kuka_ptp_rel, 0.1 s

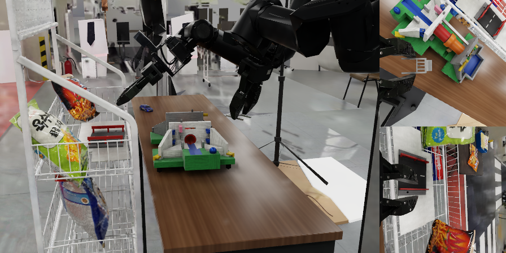R joints -26 -4 -3 -97 -10 69 -9, 648 -271 135, 76 -7 -65, -9 -100 0, 30. L joints -59 30 -72 -113 120 69 63, 320 -29 137, 19 -30 -94, -84 -54 0, 39. Camera 698 1046 438, -20 -94 -29, -98 21 0

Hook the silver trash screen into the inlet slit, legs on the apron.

R: GRIP(29.2)
L: PTP_REL {A1 -0.92, A2 -0.62, A3 1.89, A4 1.97, A5 -6.62, A6 5.32, A7 -8.58}
L: GRIP(20.1)
